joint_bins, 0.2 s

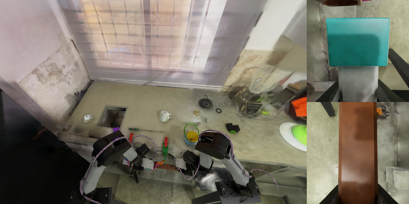R joints 53 137 28 47 -13 -24, 149 -129 -139, 9 50 -86, 99 -16 1, 30. L joints -52 129 47 1 5 50, 184 137 -128, 3 -17 -98, -98 20 -6, 30. Camera -79 64 875, 64 -3 -77, -4 -100 0

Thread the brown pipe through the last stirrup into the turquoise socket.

129 131 130 131 129 130 53 128 128 128 128 128 128 55
